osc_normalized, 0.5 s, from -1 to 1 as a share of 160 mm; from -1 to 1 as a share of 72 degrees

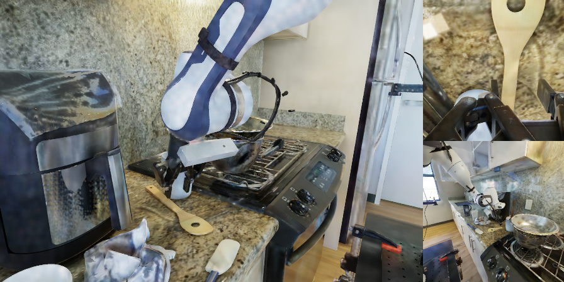R 610 87 62, 25 -8 -96, 33 94 1, 50. Camera 209 551 355, 52 -81 -25, -84 -55 2

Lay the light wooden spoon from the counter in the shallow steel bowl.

[-0.001, 0.005, -0.080, -0.005, 0.002, -0.005, -0.13]
